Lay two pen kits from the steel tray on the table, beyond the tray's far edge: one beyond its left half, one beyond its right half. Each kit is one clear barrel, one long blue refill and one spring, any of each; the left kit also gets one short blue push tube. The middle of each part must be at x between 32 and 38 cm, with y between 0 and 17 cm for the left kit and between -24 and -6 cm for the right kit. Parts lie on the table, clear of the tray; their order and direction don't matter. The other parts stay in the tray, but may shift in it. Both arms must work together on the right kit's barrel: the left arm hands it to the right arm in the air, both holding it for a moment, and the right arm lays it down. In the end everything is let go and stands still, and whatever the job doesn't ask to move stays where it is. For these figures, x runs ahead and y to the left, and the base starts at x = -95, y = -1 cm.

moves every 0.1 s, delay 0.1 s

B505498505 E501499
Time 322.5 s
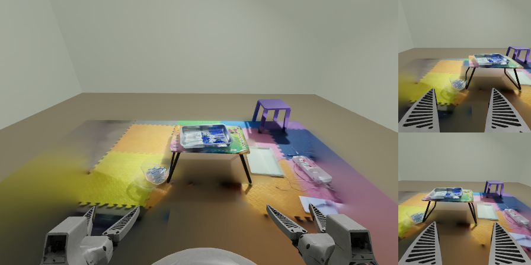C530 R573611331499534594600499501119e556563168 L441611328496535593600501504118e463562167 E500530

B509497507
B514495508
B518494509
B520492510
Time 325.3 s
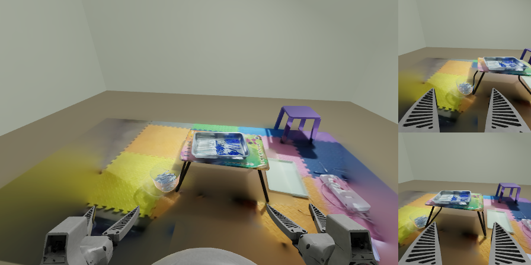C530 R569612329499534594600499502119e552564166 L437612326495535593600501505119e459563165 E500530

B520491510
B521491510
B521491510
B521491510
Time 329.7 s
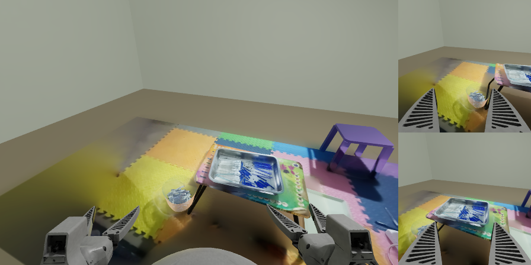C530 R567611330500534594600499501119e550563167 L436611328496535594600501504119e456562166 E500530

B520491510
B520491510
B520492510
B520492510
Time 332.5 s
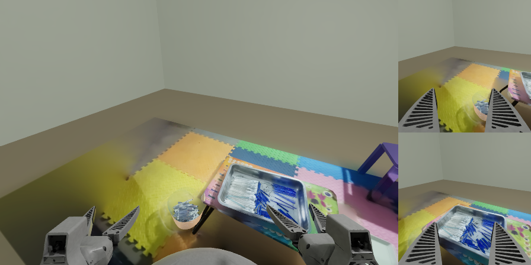C530 R568610334499534594600499501119e551562171 L436610331495535593600501504119e458561170 E500530

B521494510
B521495510
B521495510
B522495510
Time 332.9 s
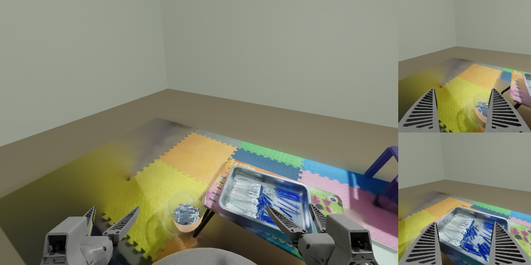C529 R572608332499534594600499502119e555560169 L440608329495535593600501505119e462559167 E500530

B522495510
B522494510
B522494510
B521494510
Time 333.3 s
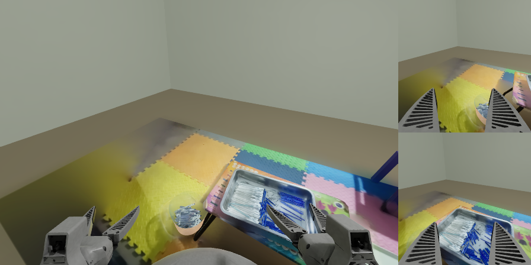C530 R571614330499534594600499501119e554566167 L440614328496535593600501504119e461565166 E500530

B521494510
B521494510
B521495510
B522495510
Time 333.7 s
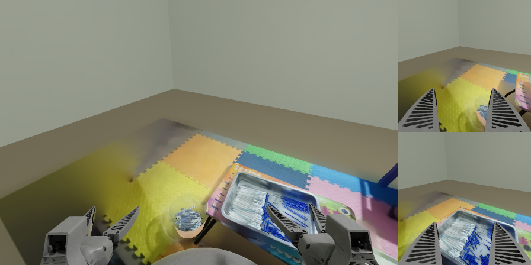C530 R569611331499534594600499502119e553563168 L437611328495535593600501505119e460562167 E500530

B522495511
B522494511
B521494510
B521494510
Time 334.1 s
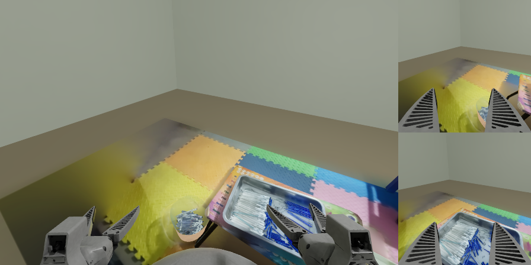C530 R570610329499534594600499501119e553562166 L439610327496535593600501504119e460561165 E500530

B521494510
B521494510
B522494510
B517496507
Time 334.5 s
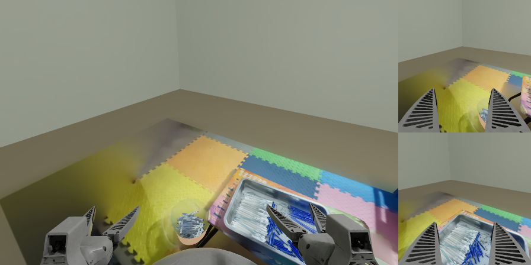C530 R571611330499534594600499502119e554563167 L439612327495535593600501505119e461563166 E500530

B512498504
B508499502
hold
hold
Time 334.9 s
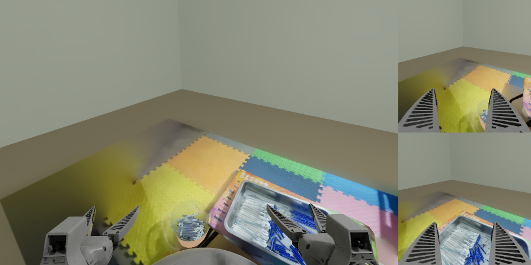C530 R566610331499534594600499502119e549562168 L434610328495535593600501505119e456561167 E500530

hold
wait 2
R502502503498498499460
R505505506496496498460
R507509512493492495460
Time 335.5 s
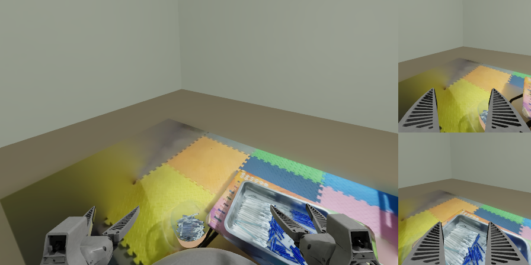C530 R567611331498536593600497503087e551565170 L434610328495535593600501504119e456561167 E500530

R510512517491489493460
R511511521490487493460
R511511523489486493470
R511510524489486493485
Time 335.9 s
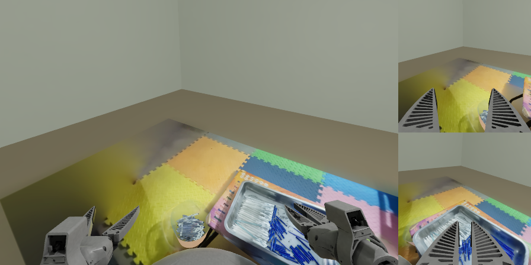C530 R572618336489550586598490519021e566582182 L434610328495535593600501504119e456561167 E500530

R512511524489487492495
R514512523489487491500e573509563
R515512522489486491500e571493559
R517514521489486491500
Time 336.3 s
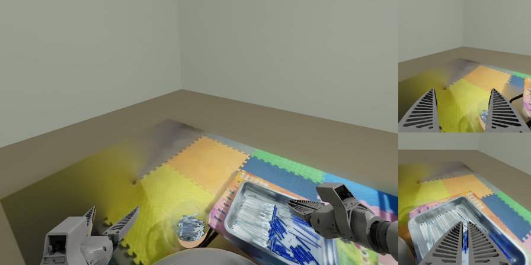C530 R577624343480565573591485538010e592593207 L434610328495535593600501504119e456561167 E500530

R518514521489486491500
R517514520488487491500
R517513521488487491500
R518512521489487491500
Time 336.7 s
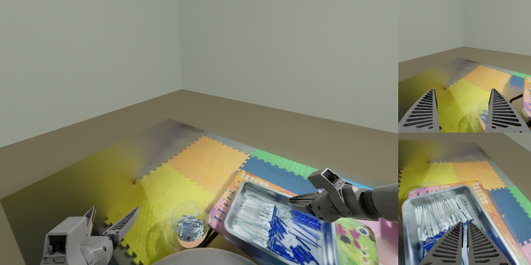C530 R583632350476579556580483557010e613583227 L434610328495535593600501504119e456561167 E500530

R517509520491488492500e531456544
R513504516494492494500e521465532
R512502514495494495500
R508502511495494496500
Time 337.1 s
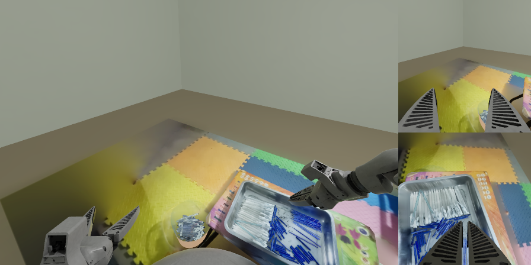C530 R588637355476588542570485570010e624570243 L434610328495535593600501504119e456561167 E500530

R509499512496494496500
R507498512498495497500
R506496511499497498500e499500515
R503497508499498499500e496508512
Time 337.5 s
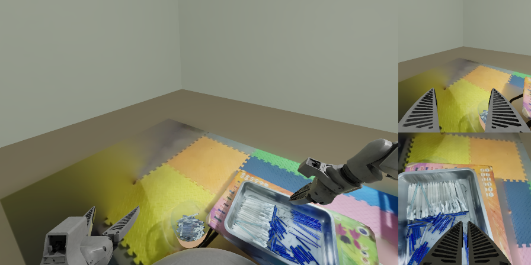C530 R591639358478591535563486576010e626563251 L434610328495535593600501504119e456561167 E500530

R503497509499498499500
R504498507499498498500
R506496509499498498500
R505498508499498498500e496507512
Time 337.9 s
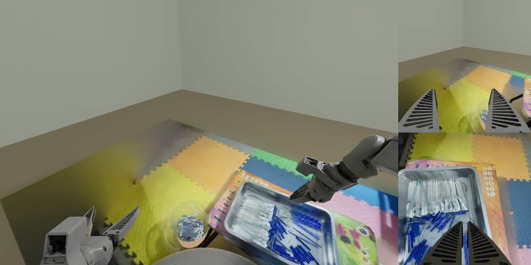C530 R592641359478593531561488579010e626564255 L434610328495535593600501504119e456561167 E500530

R505495509e495508508
R499497504
hold
hold
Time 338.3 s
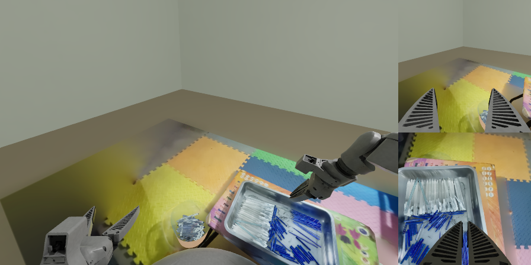C530 R593640361479593530559487580010e625565257 L434610328495535593600501504119e456561167 E500530

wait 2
R500500501e500500501
R497501502e500500503
R494502503500500501500e500499505
R490502505e500498506
R487502506500500502500e499498509
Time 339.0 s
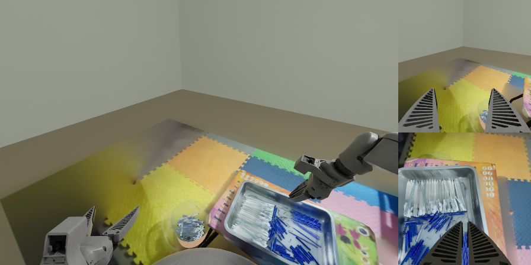C530 R591641361479593530559488580010e624565258 L434610328495535593600501504119e456561167 E500530

R484500508e499497511
R484501508500500502500e500495512
R483500508e500494513
R484500509500500501500e500493515
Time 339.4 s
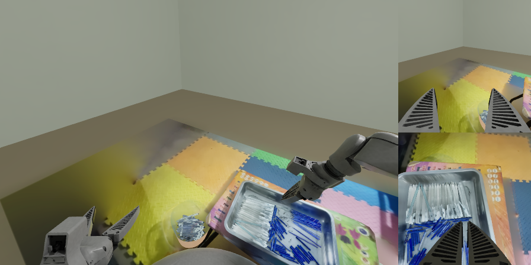C530 R585644362476593528560491580010e624564262 L434610328495535593600501504119e456561167 E500530

R484500508499501501500e500491516
R487498509499502501500e500489516
R491496509500502500500e501488515
R493497507500503499500e501487513
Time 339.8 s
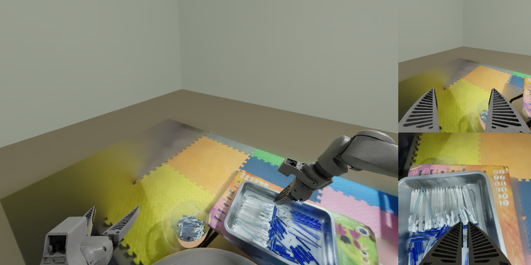C530 R579648362476594525561495579010e624561267 L434610328495535593600501504119e456561167 E500530

R496499503499503499500e501485513
R499497502498504499500e502484512
R503496501498504498500e502482511
R507495499498505497500e502482509
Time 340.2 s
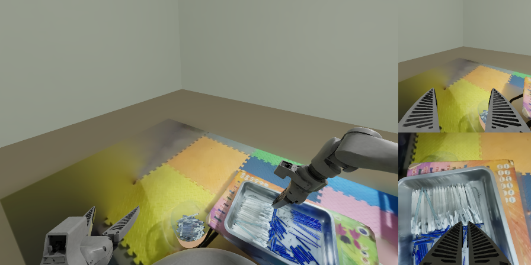C530 R577651359478595521564498577010e625556271 L434610328495535593600501504119e456561167 E500530

R510494498498506497500e503481507
R512495494498506496500e503481505
R514494493498506496500e503481503
R515493490498506496500e503481501
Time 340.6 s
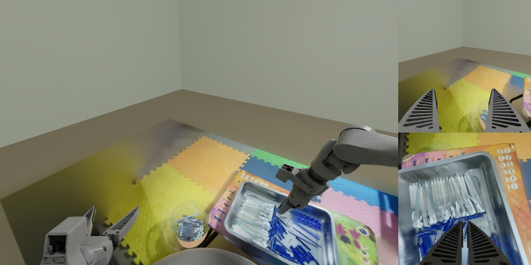C530 R581653354485598516569499572010e625550273 L434610328495535593600501504119e456561167 E500530

R516493488497507497500e503482499
R517493487497507497500e503482498
R517493486497507496500e503483497
R516491486498506496500e503485495
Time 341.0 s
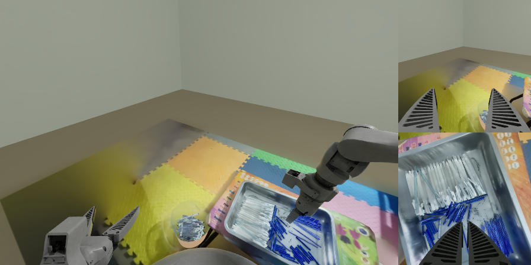C530 R588654345491599510576500566010e627544273 L434610328495535593600501504119e456561167 E500530

R515492485498506497500e503486494
R513494483497506498500e503488493
R512493485498505498500e502489494
R511494485498505498500e502491494
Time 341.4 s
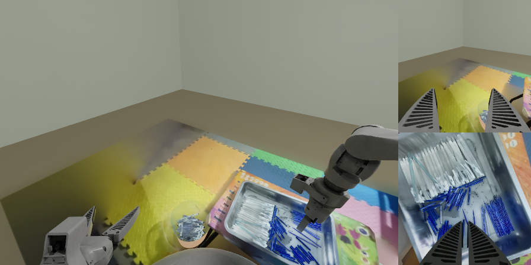C530 R594654336497600505580500559010e628539271 L434610328495535593600501504119e456561167 E500530

R507493487498504498500e502492495
R505495489498503499500e501494496
R504496489498503499500e501495496
R502497492e501496497
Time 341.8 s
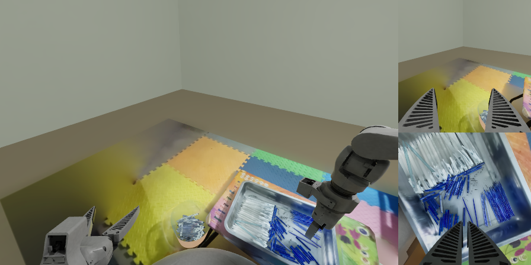C530 R598653330500600501583500555010e628536269 L434610328495535593600501504119e456561167 E500530

R501498496e501498497
R499498500e500499499
R498499500
R498499500
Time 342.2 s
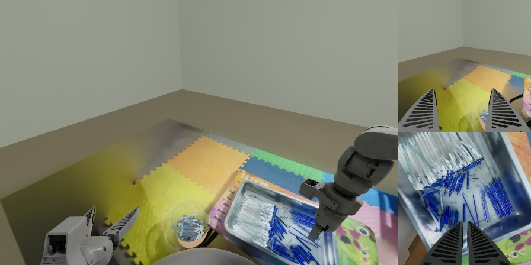C530 R599652328500600501584499554010e628535268 L434610328495535593600501504119e456561167 E500530

R498500501
R498500500
R498500500
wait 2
R498505500
R498509500
R499515500
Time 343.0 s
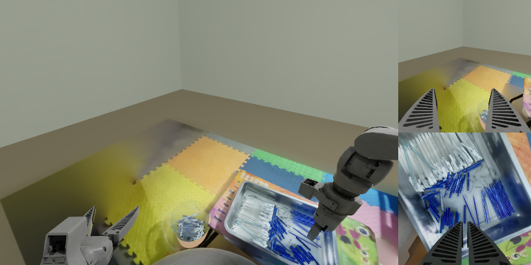C530 R598653329500600501584500554010e628535268 L434610328495535593600501504119e456561167 E500530

R500516500e498492510
R501515499e498490510
R501505511
R500504508
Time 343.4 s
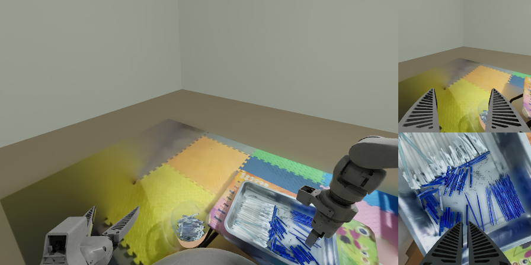C530 R598659328500600500584500554010e628533270 L434610328495535593600501504119e456561167 E500530

R500505501
R500506499e498492508
R501507499e498490509
R501502508
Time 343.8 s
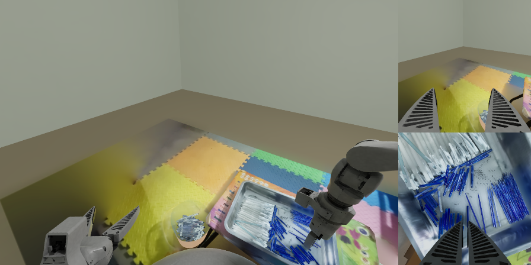C530 R597662327499600500584501554010e628532272 L434610328495535593600501504119e456561167 E500530

R500502506
R501503501
R501503500
R501502500e499496505
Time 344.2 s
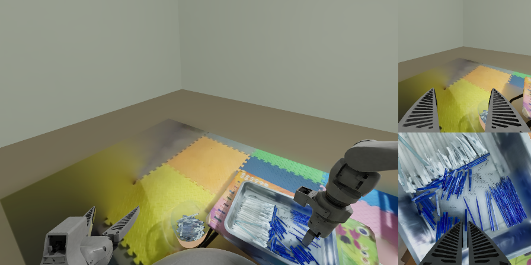C530 R597662329500600501584500554010e627530274 L434610328495535593600501504119e456561167 E500530

Re499496504
R501498503
R501498503
hold
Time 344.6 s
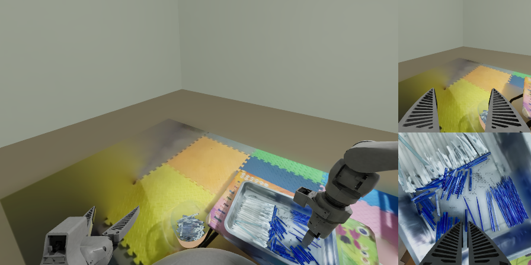C530 R597663329500600501584500554010e627530274 L434610328495535593600501504119e456561167 E500530

hold
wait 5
R500503499
R500505499
R500504499
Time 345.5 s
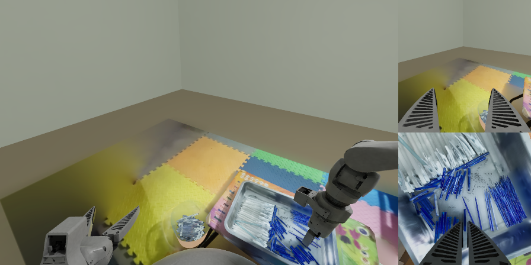C530 R598663329500600501584499554010e627529274 L434610328495535593600501504119e456561167 E500530

R500505499
R500506500e498496506
R500505500e498495506
R498500505
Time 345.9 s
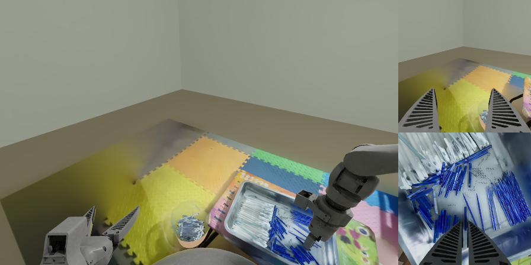C530 R598665328500600500584500554010e627529275 L434610328495535593600501504119e456561167 E500530

R498501504
R498502501
R498502500
R498503500
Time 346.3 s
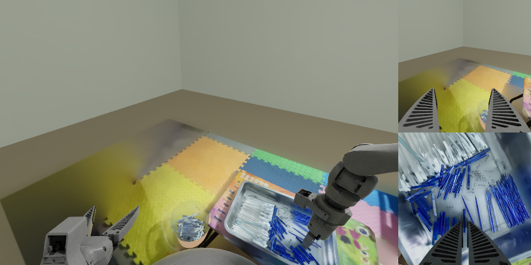C530 R598665329500600501584499554010e627528276 L434610328495535593600501504119e456561167 E500530

R498503500
R498502500
R498502501
R498502501
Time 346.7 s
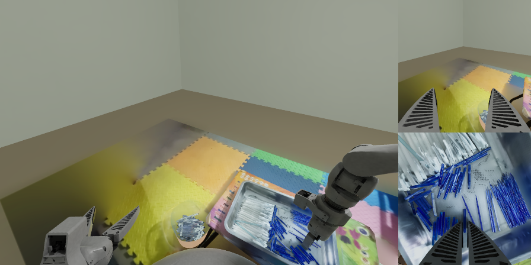C530 R598666329500600501584499554010e626528276 L434610328495535593600501504119e456561167 E500530

R498502501
R499501501
R500502501
R500500500
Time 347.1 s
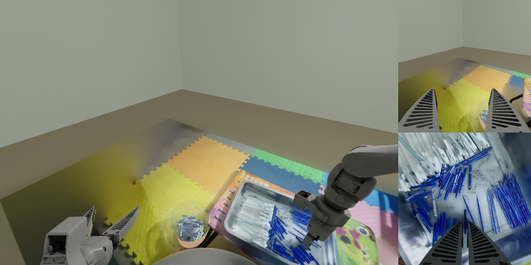C530 R598666329500600501584500554010e626529276 L434610328495535593600501504119e456561167 E500530

hold
R500499500
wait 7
R501501501
R502502502
R501502501
hold
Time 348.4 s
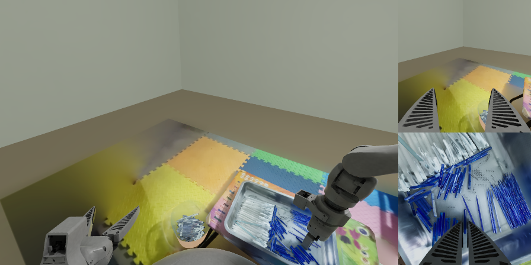C530 R598666329500600501584500554010e626529276 L434610328495535593600501504119e456561167 E500530

R499501502
R499502502
R499502501500499500495
R500501501500500500495
R500501501500500500495
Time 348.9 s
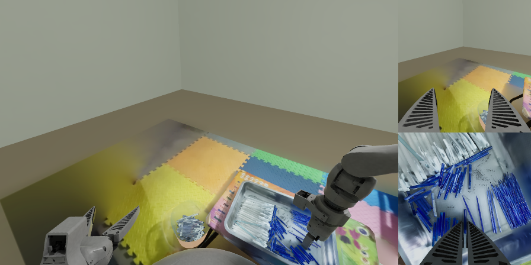C530 R598667329500600501584500554005e626529277 L434610328495535594600501504119e456561167 E500530

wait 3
R500496501500500500508
R500492501
R500481500
R499473499
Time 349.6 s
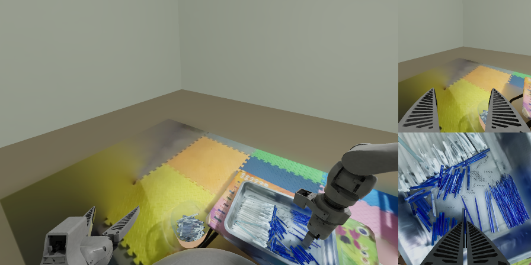C530 R598665329501600501584499554003e626528276 L434610328495535594600501505119e456561167 E500530

R498480501
R497492501
R497499498
R497500497
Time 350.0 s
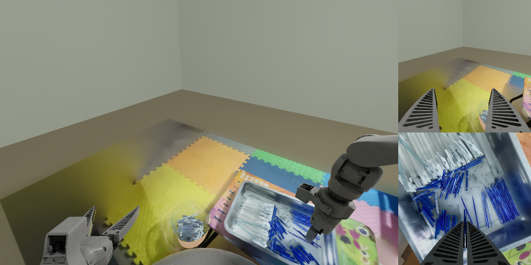C530 R599659330501600501584499554003e627526274 L434610328495535594600501504119e456561167 E500530

R498500497
R498500497
R498500498
hold
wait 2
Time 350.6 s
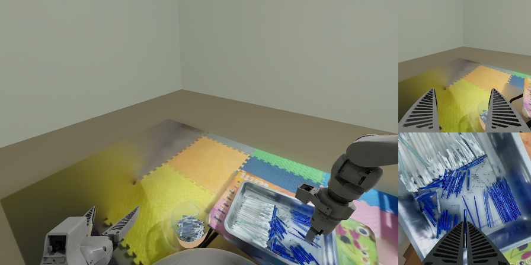C530 R598659329500600501584499554003e627526275 L434610328495535594600501504118e456561167 E500530

hold
R500497508500498500500
R500495517501496499500
R503493530502493498500
R503493536503492498500
R503492540503491497500
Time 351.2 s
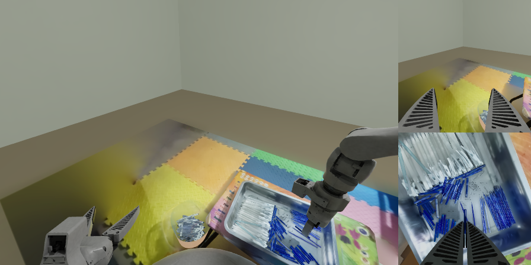C530 R597656336501600501581499559003e625524280 L434610328495535594600501504118e456561167 E500530

R502493539503491497500
R501493540502491497500
R501494539502491497500
R501496528502494498500
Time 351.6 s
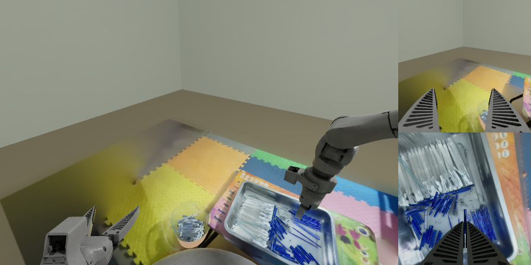C530 R597653351503600504573495568003e620520289 L434610328495535594600501504118e456561167 E500530

R501498527502495499500
R501497535502495499500
R501496541502494498500
R501499527502495498500
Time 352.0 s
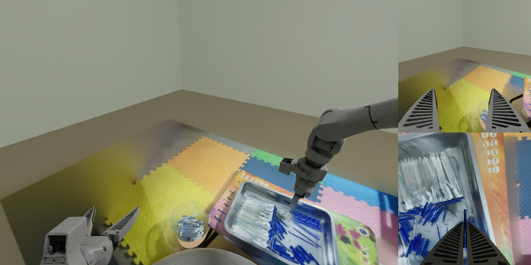C530 R597651362504600506568493573003e615520296 L434610328495535594600501504118e456561167 E500530

R500500527502496499500
R500500534501496499500
R501500542501495498500
R500502528501496498500
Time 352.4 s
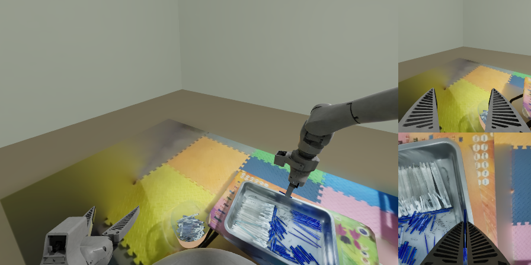C530 R597650374505600508564491576003e609521302 L434610328495535594600501504118e456561167 E500530

R500502527501496499500
R500502533501496499500
R500502540502495499500
R499503526501496499500
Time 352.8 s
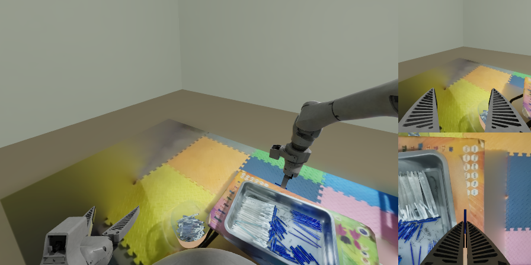C530 R597650386506599509561489579003e602525309 L434610328495535594600501504118e456561167 E500530

R500512522501497499500
R501519524501497499500
R502521522501497499500
R501521512
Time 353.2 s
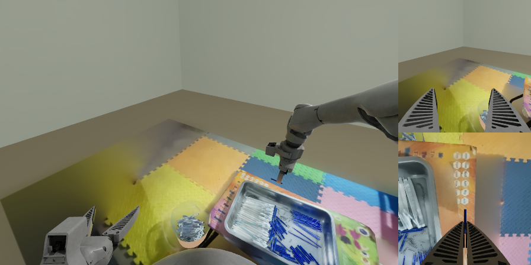C530 R598654396506599510558488580003e595533313 L434610328495535594600501504118e456561167 E500530

R501520505
R501518501
R501514501
R501511501
